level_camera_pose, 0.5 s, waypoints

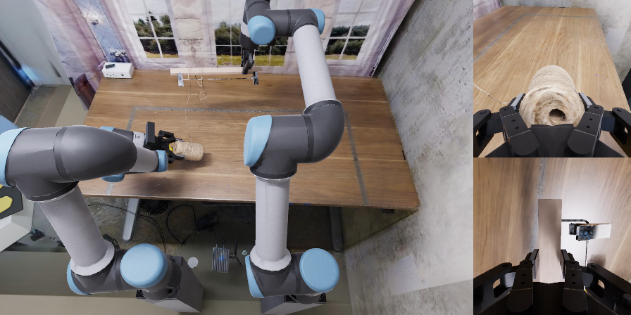R 41 764 868, -12 99 -2, 15 0 -99, 27. L -209 969 619, 86 49 13, 15 0 -99, 64. Camera 1080, 1 86 52, 100 -1 0
R510691467488599498515500401027 L448742405586549513515500401064

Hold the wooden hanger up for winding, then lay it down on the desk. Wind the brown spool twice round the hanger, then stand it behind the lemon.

R510691467488599498515500401000 L448743404586549513515500401024
